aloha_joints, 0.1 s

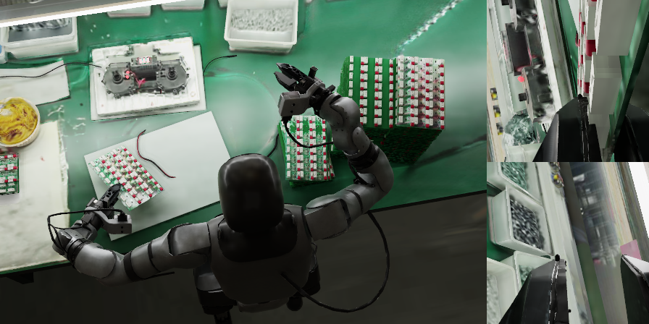R joints -39 -51 -8 -35 -4 25 52, 340 -108 332, 78 60 -16, 35 -20 91, 20. L joints 3 69 4 44 78 -64 52, 222 309 64, 76 -55 -34, -28 20 -94, 8. Camera -271 75 1504, 33 -6 -94, -17 -99 0
[0.061, 1.207, 0.074, 0.763, 1.354, -1.121, 0.905, 0.10, -0.678, -0.888, -0.135, -0.604, -0.076, 0.441, 0.903, 0.25]

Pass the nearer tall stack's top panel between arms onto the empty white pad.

[0.064, 1.205, 0.071, 0.772, 1.357, -1.121, 0.912, 0.00, -0.825, -1.038, -0.229, -0.403, 0.021, 0.625, 1.071, 0.19]
